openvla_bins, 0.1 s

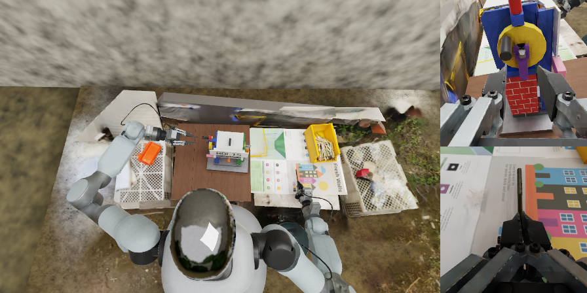R 459 209 1310, -3 -63 78, 100 -1 2, 3. L -129 -34 1144, 95 14 27, -10 98 -15, 29. Camera 1337, 0 -33 -94

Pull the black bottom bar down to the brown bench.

112 126 125 131 120 133 0 131 137 130 145 125 131 84
